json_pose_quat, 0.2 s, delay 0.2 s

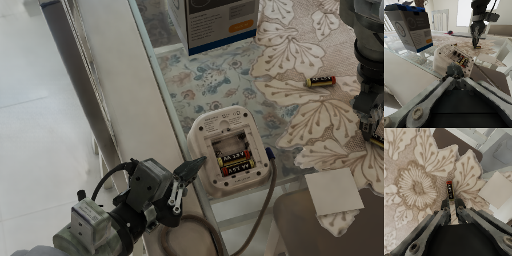R 520 -356 16, -14 -10 -98, -58 81 0, 13. L 534 -83 56, 49 -84 -23, -86 -51 -1, 0. Camera 122 67 815, 52 -17 -84, -31 -95 0
{"right": {"position": [0.520, -0.356, 0.016], "rotation": [0.083, 0.305, -0.948, 0.027], "gripper": 0.013}, "left": {"position": [0.534, -0.083, 0.056], "rotation": [0.304, 0.681, -0.392, 0.539], "gripper": 0.000}}

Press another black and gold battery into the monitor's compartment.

{"right": {"position": [0.521, -0.358, 0.018], "rotation": [0.082, 0.304, -0.949, 0.027], "gripper": 0.000}, "left": {"position": [0.531, -0.082, 0.043], "rotation": [0.303, 0.690, -0.394, 0.526]}}
